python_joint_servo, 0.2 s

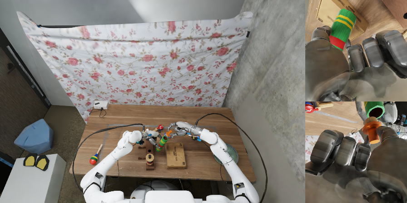R joints -44 -55 -9 -120 16 -6 37, 491 -62 338, -20 74 -64, -98 -21 6, 17, tips -54 -149 232, -53 -175 233, -29 -144 135, -8 -146 131, 11 -151 124. L joints 28 45 36 -121 10 26 -52, 458 2 206, -42 -35 -84, 90 -24 -36, 34, tips -68 146 223, -72 195 225, -32 151 125, -12 153 123, 9 160 116. Camera -103 62 1332, 67 0 -75, 0 -100 0
right.servo_j([-0.770, -0.953, -0.151, -2.087, 0.287, -0.105, 0.645])
right.gripper.move(0.017)
right.move_thumb(-0.054, -0.149, 0.232)
right.move_index(-0.053, -0.175, 0.233)
right.move_middle(-0.029, -0.144, 0.135)
right.move_ring(-0.008, -0.146, 0.131)
right.move_little(0.011, -0.151, 0.124)
left.servo_j([0.482, 0.794, 0.620, -2.115, 0.169, 0.446, -0.911])
left.gripper.move(0.034)
left.move_thumb(-0.068, 0.146, 0.223)
left.move_index(-0.072, 0.195, 0.225)
left.move_middle(-0.032, 0.151, 0.125)
left.move_ring(-0.012, 0.153, 0.123)
left.move_little(0.009, 0.160, 0.116)

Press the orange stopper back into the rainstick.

right.servo_j([-0.784, -0.943, -0.155, -2.089, 0.287, -0.085, 0.641])
right.gripper.move(0.000)
left.gripper.move(0.000)
left.move_thumb(-0.068, 0.145, 0.223)
